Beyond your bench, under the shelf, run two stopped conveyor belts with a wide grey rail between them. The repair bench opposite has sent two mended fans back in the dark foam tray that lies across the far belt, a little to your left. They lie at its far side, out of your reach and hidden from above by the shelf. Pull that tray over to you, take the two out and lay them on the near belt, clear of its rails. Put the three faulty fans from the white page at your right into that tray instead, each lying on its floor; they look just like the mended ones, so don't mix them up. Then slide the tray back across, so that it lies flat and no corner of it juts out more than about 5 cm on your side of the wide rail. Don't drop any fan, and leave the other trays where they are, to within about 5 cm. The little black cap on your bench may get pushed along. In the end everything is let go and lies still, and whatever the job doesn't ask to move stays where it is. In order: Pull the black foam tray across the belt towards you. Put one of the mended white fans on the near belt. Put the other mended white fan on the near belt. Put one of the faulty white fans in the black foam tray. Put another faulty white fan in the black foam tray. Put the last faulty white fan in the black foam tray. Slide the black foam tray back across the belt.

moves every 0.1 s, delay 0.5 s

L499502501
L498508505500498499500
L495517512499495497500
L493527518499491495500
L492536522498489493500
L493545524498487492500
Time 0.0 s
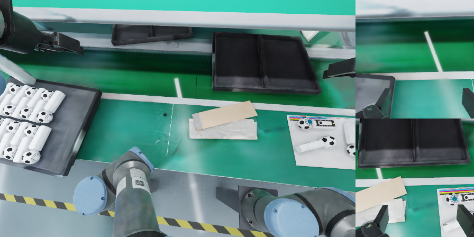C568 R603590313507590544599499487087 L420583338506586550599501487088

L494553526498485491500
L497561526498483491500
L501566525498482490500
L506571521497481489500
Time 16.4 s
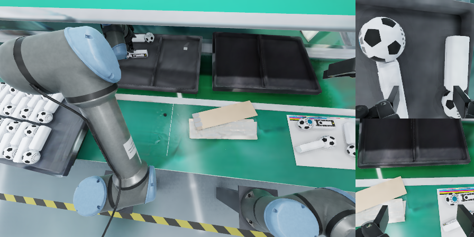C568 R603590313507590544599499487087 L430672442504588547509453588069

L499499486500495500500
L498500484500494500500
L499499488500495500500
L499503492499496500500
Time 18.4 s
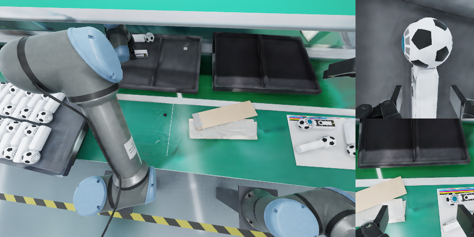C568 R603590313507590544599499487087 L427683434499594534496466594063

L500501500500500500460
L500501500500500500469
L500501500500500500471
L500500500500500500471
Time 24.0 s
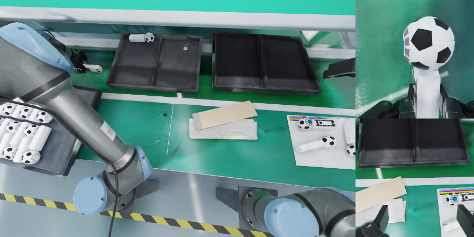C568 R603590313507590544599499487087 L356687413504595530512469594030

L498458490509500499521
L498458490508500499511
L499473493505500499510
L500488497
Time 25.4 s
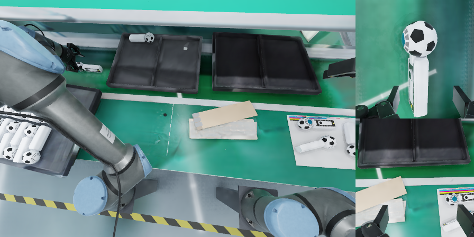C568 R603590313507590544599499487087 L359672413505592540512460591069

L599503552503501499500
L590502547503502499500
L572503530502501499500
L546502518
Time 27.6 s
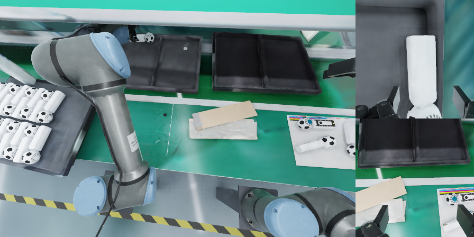C568 R603590313507590544599499487087 L433676464507591541515458590061

L502511503
L501507502
L501504501
L501501501500500500460
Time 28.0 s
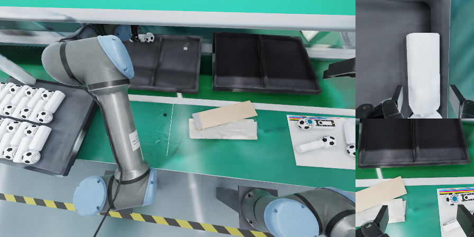C568 R603590313507590544599499487087 L434681466506594535515465592061

L501500500500500500460
L501501500500500500460
L501500500500501500460
L501500500500501500460
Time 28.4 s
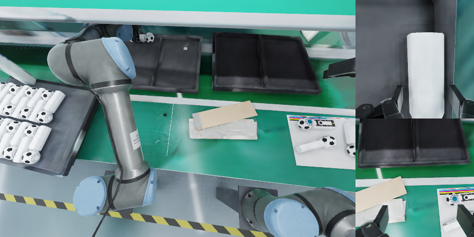C568 R603590313507590544599499487087 L434684467506594534515466593061

L501500499500500500460
hold
hold
hold
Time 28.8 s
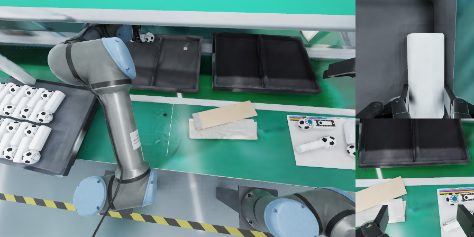C568 R603590313507590544599499487087 L434684467506594534515466593045

hold
L500487494503501499490
L499476488507501499490
L498466484511501498490
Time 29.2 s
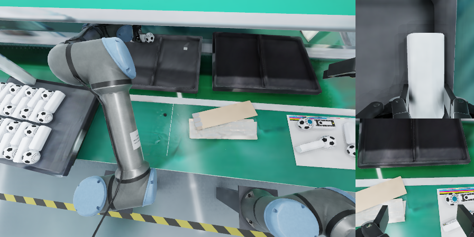C568 R603590313507590544599499487087 L434684467506594534515466593045

L496463486512500498490
L497475491508500499490
L498487497504500500490
L499497501
L500498500
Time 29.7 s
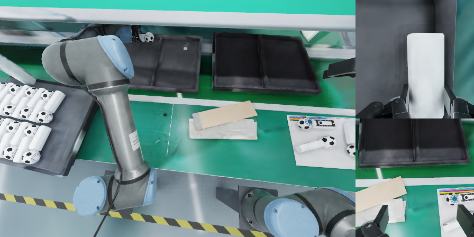C568 R603590313507590544599499487087 L434679463507591540515459590045

hold
hold
L500497501
L500498501
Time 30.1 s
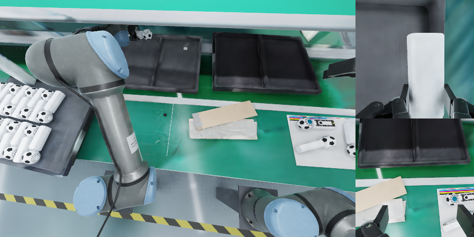C568 R603590313507590544599499487087 L433673461508588546514453587045

hold
hold
hold
L481500498499500500490
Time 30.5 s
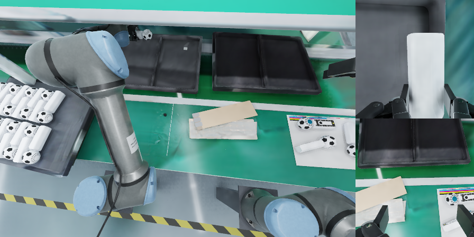C568 R603590313507590544599499487087 L433673461508588546514453587045

L432501489497499501490
L371503474494497502490
L395503477496498502490
L381504464495498501490
L374504451495498500490
L386503455495497500490
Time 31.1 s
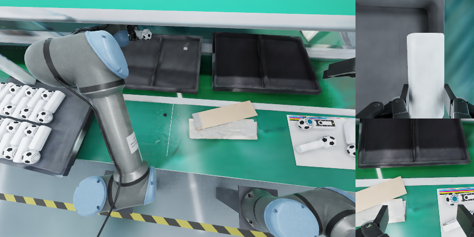C568 R603590313507590544599499487087 L426673460508589545515454588045

L413502457497498499490
L445502469
L451501473
L488501493
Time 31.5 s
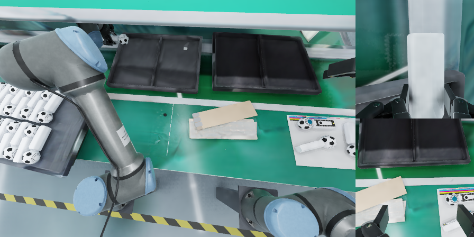C568 R603590313507590544599499487087 L380674448505592540513460591045

hold
hold
hold
L500507501498500500490
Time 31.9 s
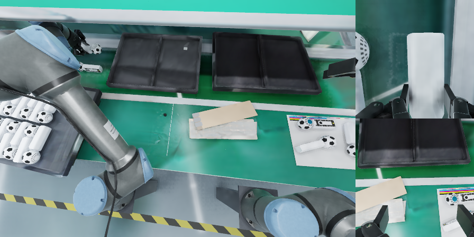C568 R603590313507590544599499487087 L354674436505593538511462592045

L501512502
L500517503497499500490
L501518503497499500490
L500519503496500501490
L501519503496500501490
L500519503496500500490
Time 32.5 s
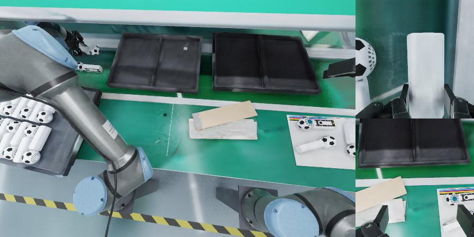C568 R603590313507590544599499487087 L354675436505593536511463592045

L501518504497500500490
L500516503
L501514503
L500510502
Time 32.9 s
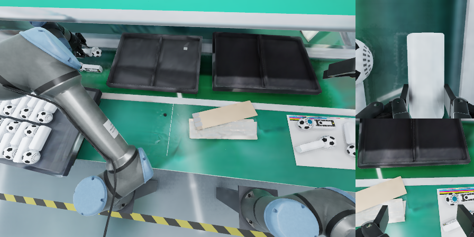C568 R603590313507590544599499487087 L354681437504594533511467594045

L500507501
L500503499499499500518
L500502499499499500518
L500502499499500500518
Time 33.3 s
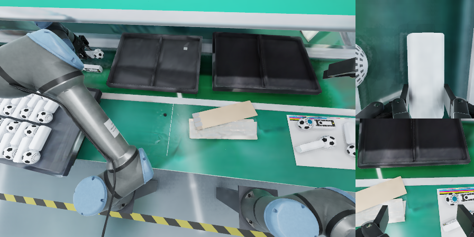C568 R603590313507590544599499487087 L354686438504595531511469595045

L500501500500500500513
L499486496503500499514
L499472492506500499513
L498460489508500499525
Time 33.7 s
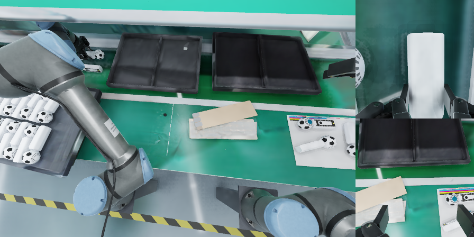C568 R603590313507590544599499487087 L354687438503595530511470595049

L498458490508500499514
L499474493505500499512
L499488496
hold
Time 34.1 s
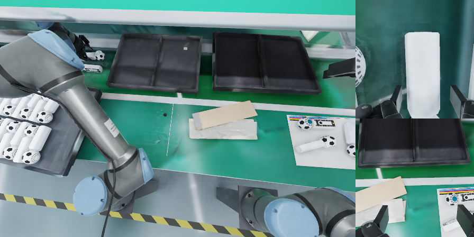C568 R603590313507590544599499487087 L354683437504594533511467594075

hold
hold
R503503502
R511510508500501500500
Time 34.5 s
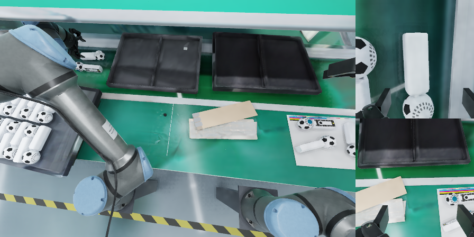C568 R603590313507590544599499487087 L354672435505592540511460591088

R525522516499502499500
R541535521499504498500
R558547522498504498500
R573558517499505498500
R587566507499505498500
R596573491499506498500
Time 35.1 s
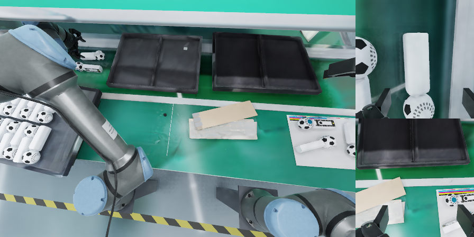C568 R607593315508590544599498486087 L354672435505592540511460591088

R601576475499506498500
R599577459500507497500
R591575445500506497500
R578569436500506497500
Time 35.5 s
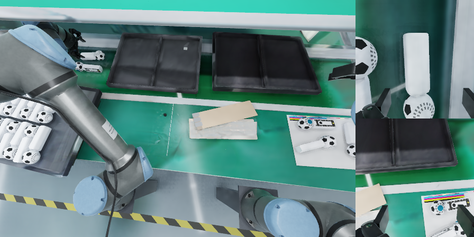C568 R631612322513590542598495480087 L354672435505592540511460591088

R563561433500505497500
R548550438501504497500
R533538449500503497500
R519523468
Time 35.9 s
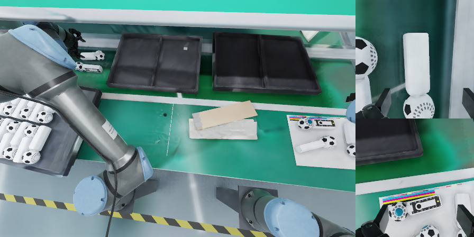C568 R666639309519589540596492472087 L354672435505592540511460591088

R507510486
R502503496
hold
hold
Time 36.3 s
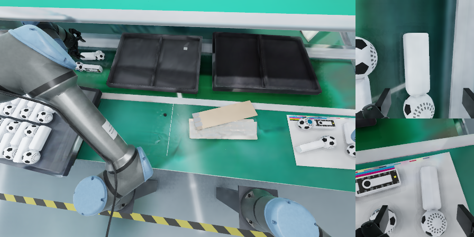C568 R686658287525588540594489467087 L354672435505592540511460591088

hold
R502506502501500501492
R504511505501500501492
R505515507501500502493
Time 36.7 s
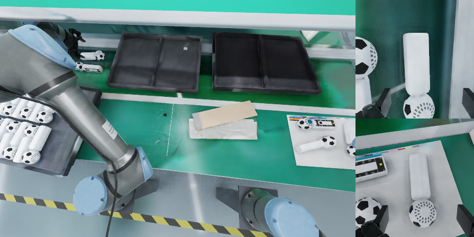C568 R688660283526588539593488466087 L354672435505592540511460591088

R506513507
R505512507500499502500
R506513506500499501493
R506513507500499502493
R506514507501499501493
R506513507
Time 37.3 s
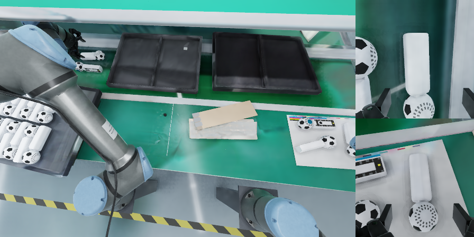C568 R689665285524588540594490466080 L354672435505592540511460591088

R505513506501499501500
R506513506500500502493
R506513507500499502493
R506514507500499502493
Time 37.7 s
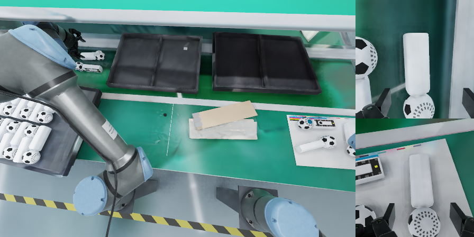C568 R691670287522589540594492467072 L354672435505592540511460591088

R506514507
R506513507501500501500
R504514507501499502500
R503514507501499503500
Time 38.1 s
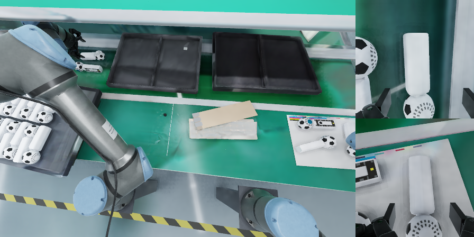C568 R693674289520589541595494468065 L354672435505592540511460591088

R503511505501499503500
R502512504501499503500
R502512505501499503500
R501513505
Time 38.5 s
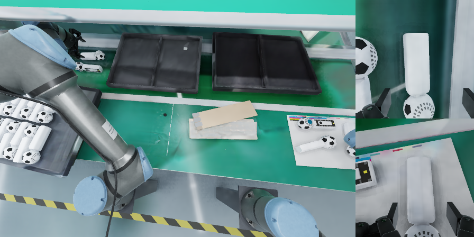C568 R695679292518589542595496469065 L354672435505592540511460591088

R502511505
R501507503
R501504502
R500500501500500500460
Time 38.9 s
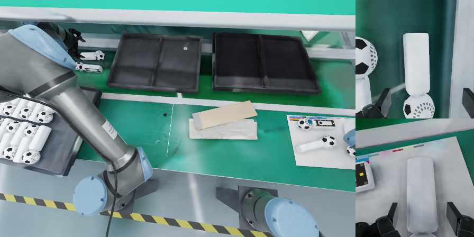C568 R695684294514589543596500470065 L354672435505592540511460591088

R500500500500500500460
R500500500500500500460
R500500500500500500460
R500500500500500500460
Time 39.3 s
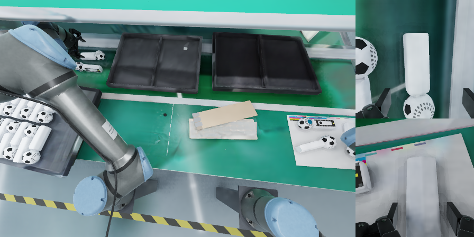C568 R696687295513589543596501471065 L354672435505592540511460591088

R500500500500500500460
R500500500500500500460
hold
hold
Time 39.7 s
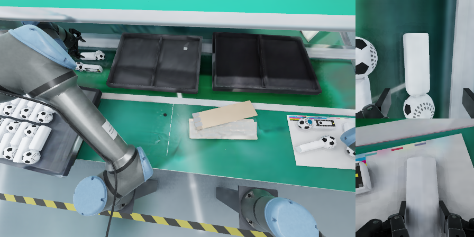C568 R696687295513589543596501471043 L354672435505592540511460591088

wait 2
R497487506497502495490
R493475512494504490490
R489464517492505486490
R489464516492505486490
R489464516492505487490
R489464516492505487490
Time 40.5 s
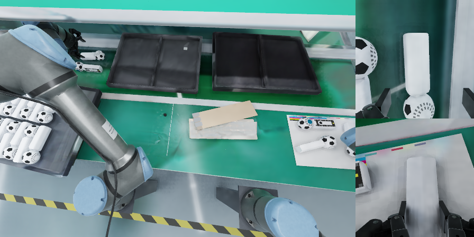C568 R696687295514589543595500470043 L354672435505592540511460591088

R493476511495503491490
R497489505498502496490
hold
hold
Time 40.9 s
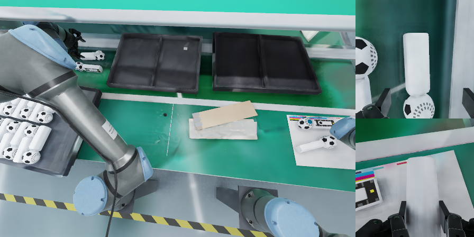C568 R692674301532589532592480465043 L354672435505592540511460591088

hold
hold
R498500505500498500490
R491500520500494499490
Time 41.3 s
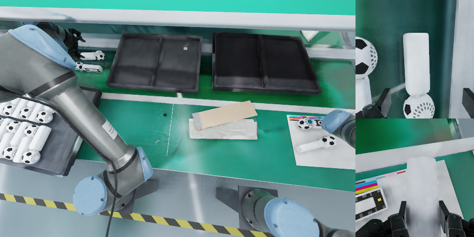C568 R690668304539588527589472463043 L354672435505592540511460591088

R479500543500488499490
R465499567500482499490
R450499586500477499490
R432500600500472498490
R411501609501467498490
R391500613501464498490
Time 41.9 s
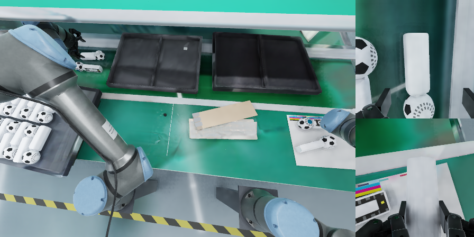C568 R687668310538588529591471469043 L354672435505592540511460591088

R423500573501476499490
R410501570501475498490
R388502570502470498490
R397501564501473498490
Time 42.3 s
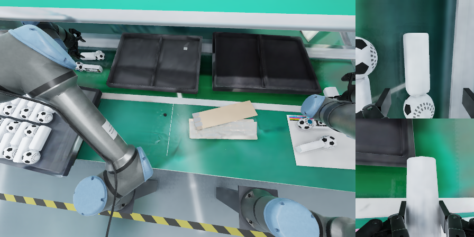C568 R665668344528587540595469500043 L354672435505592540511460591088

R390502553501473499490
R369503548502470498490
R380502542502473499490
R379503528502474498490
